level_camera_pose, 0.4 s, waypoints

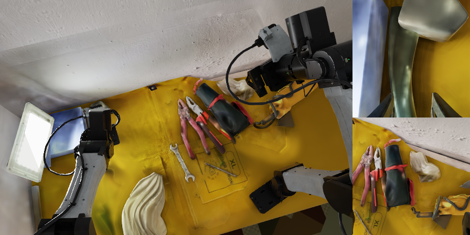R 223 632 341, -23 89 39, 85 -1 53, 98. L -253 905 258, -29 85 44, 93 14 34, 36. Camera 950, 0 94 33, 100 0 0
R556658335477589539585499553098 L437726315471585544593514534036

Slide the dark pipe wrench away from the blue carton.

L436726309462584540588520543036
